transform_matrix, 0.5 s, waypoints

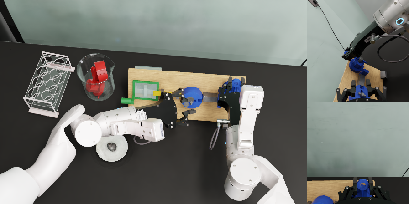R 667 -171 182, 98 4 -17, 4 -100 0, 22. L 605 -62 156, 42 -89 -18, -77 -24 -59, 23. Camera 192 -28 1007, 44 6 -90, 13 -99 0
right matrix: 0.171 0.042 0.984 0.667 0.007 -0.999 0.041 -0.171 0.985 0.000 -0.171 0.182; gripper: 0.022
left matrix: -0.485 -0.766 0.422 0.605 -0.387 -0.245 -0.889 -0.062 0.784 -0.594 -0.178 0.156; gripper: 0.023

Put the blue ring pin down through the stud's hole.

right matrix: 0.176 0.045 0.983 0.661 0.010 -0.999 0.044 -0.171 0.984 0.002 -0.177 0.166; gripper: 0.011
